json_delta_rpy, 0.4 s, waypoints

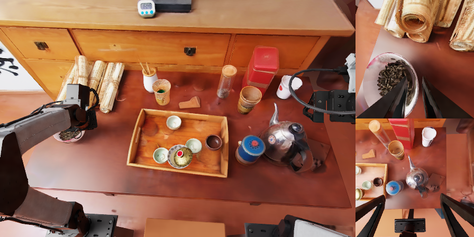R 268 -349 312, 47 0 -88, -1 -100 -1, 98. L 347 396 62, 37 41 -84, 36 -89 -27, 28. Camera -17 -1 709, 53 4 -85, 5 -100 -1

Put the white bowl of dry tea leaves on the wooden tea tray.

{"right": {"position": {"x": 0.1, "y": 0.0, "z": 0.2}}, "left": {"position": {"x": -0.4, "y": 0.0, "z": -4.6}, "rotation": {"roll": 0.0, "pitch": 0.4, "yaw": 0.0}}}
